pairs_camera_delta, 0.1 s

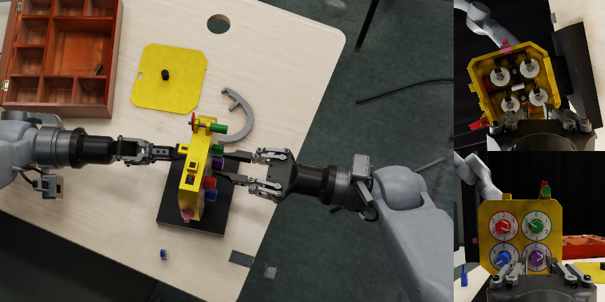R -9 22 1003, -98 -19 7, 20 -90 38, 31. L -71 7 1004, 100 6 -5, 4 14 99, 24. Camera 1015, 0 -39 -92

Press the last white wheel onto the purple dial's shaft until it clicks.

R: grip=+1 | L: position x=-1 y=-7 z=-4 rotation rx=+0.6 ry=-0.6 rz=-0.2 grip=-1
